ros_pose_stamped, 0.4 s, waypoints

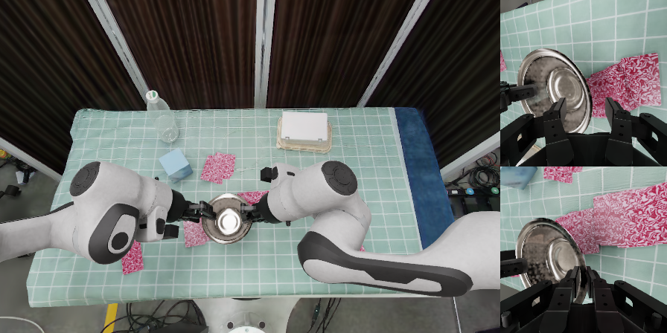R 399 36 113, -7 49 -87, 9 -87 -49, 9. L 389 156 118, 6 -50 -86, -9 86 -51, 47. Camera 214 13 892, 39 5 -92, 12 -99 0
right_pose: {position: {x: 0.3995, y: 0.0362, z: 0.1127}, orientation: {x: -0.966, y: -0.051, z: 0.024, w: 0.252}}
right_gripper: {position: 0.0094}
left_pose: {position: {x: 0.3885, y: 0.1564, z: 0.1178}, orientation: {x: -0.053, y: 0.963, z: -0.263, w: 0.018}}
left_gripper: {position: 0.0470}

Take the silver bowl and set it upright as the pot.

right_pose: {position: {x: 0.3785, y: 0.0258, z: 0.1076}, orientation: {x: -0.965, y: -0.049, z: 0.020, w: 0.255}}
right_gripper: {position: 0.0001}
left_pose: {position: {x: 0.3936, y: 0.1806, z: 0.1548}, orientation: {x: -0.071, y: 0.964, z: -0.254, w: 0.014}}
left_gripper: {position: 0.0556}
